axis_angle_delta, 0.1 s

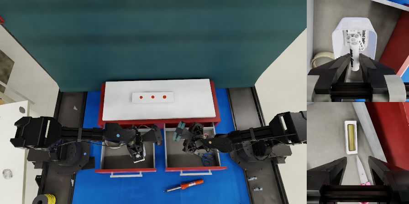R 71 -145 64, 36 22 -91, 88 -40 25, 34. L 6 111 130, 0 -1 -100, -97 -26 0, 12. Camera -158 30 1012, 41 0 -91, -2 -100 0

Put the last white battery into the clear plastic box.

right position: -0.3 0.5 0.5; rotation: 0.67 -0.29 0.68 1.3; gripper: 3.4
left position: -0.1 0.4 -0.3; rotation: 0.77 0.03 -0.64 0.7; gripper: 0.7
